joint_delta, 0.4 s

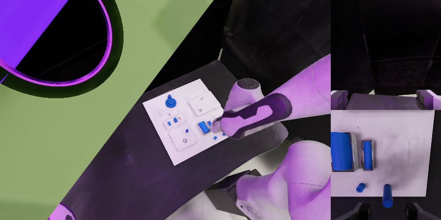R joints 40 -1 -59 -169 -6 158 40, 275 -336 86, -17 4 -98, -13 -99 -2, 38. L joints 1 -39 0 -158 2 177 44, 463 259 495, 85 2 -53, 1 -100 -2, 78. Camera 197 71 813, 39 -26 -89, -55 -83 0

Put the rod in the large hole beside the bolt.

R512516498494511508489501
